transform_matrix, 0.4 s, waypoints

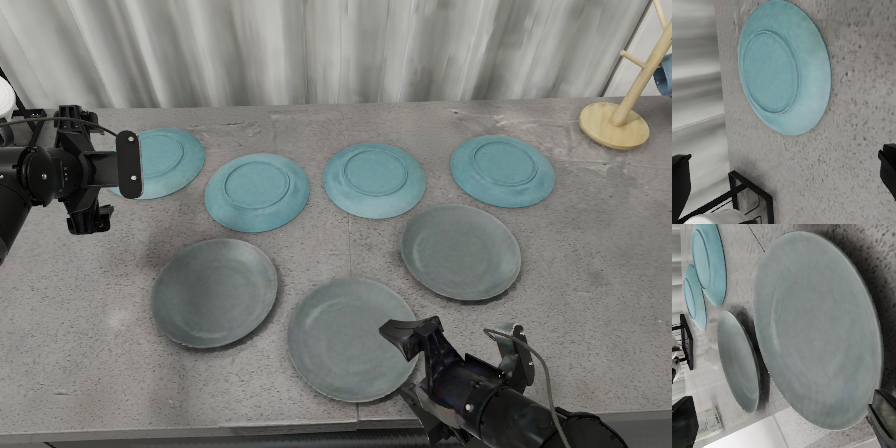R 254 -98 91, 66 52 -54, -44 -33 -84, 98. L 521 308 151, 73 4 -68, -68 -4 -73, 98. Camera 13 -5 657, 62 -2 -78, -3 -100 0
right matrix: 0.612 -0.436 0.659 0.254 -0.790 -0.327 0.518 -0.098 -0.011 -0.838 -0.545 0.091; gripper: 0.098
left matrix: 0.057 -0.678 0.733 0.521 -0.998 -0.035 0.045 0.308 -0.004 -0.735 -0.678 0.151; gripper: 0.098

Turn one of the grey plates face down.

right matrix: 0.612 -0.452 0.649 0.254 -0.791 -0.337 0.511 -0.097 -0.012 -0.826 -0.564 0.086
left matrix: 0.057 -0.679 0.732 0.521 -0.998 -0.036 0.044 0.308 -0.004 -0.733 -0.680 0.151
